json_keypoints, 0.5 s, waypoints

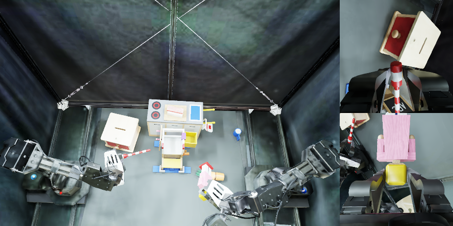R -88 -124 346, 18 52 -84, -49 -69 -53, 32. L 83 214 181, 63 7 -77, 74 23 63, 17. Camera -214 14 1245, 44 -1 -90, 2 -100 2
{"right": {"points": [-109.3, -185.7, 447.0, -75.3, -105.8, 360.2, -100.6, -141.6, 332.7]}, "left": {"points": [7.8, 204.9, 273.4, 97.3, 218.0, 192.3, 69.5, 209.5, 168.9]}}

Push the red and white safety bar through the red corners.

{"right": {"points": [-108.8, -186.2, 447.8, -82.7, -117.3, 352.6, -92.4, -131.1, 342.0]}, "left": {"points": [47.0, 206.5, 285.4, 138.3, 206.1, 207.0, 124.1, 205.8, 192.9]}}
